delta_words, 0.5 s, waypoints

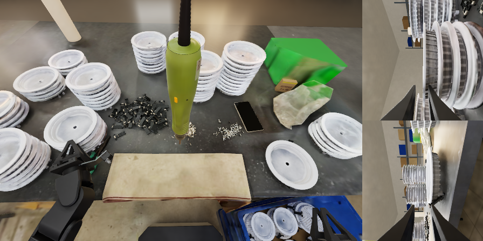R 428 476 -20, 2 1 100, 0 100 -1, 23. L -343 421 166, -46 0 89, -1 100 0, 18. Camera 534, 2 85 53, 100 -2 0

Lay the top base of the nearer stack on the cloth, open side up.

R right 0 tipaway 0 open 1 L down 2 away 3 tipaway 0 close 18
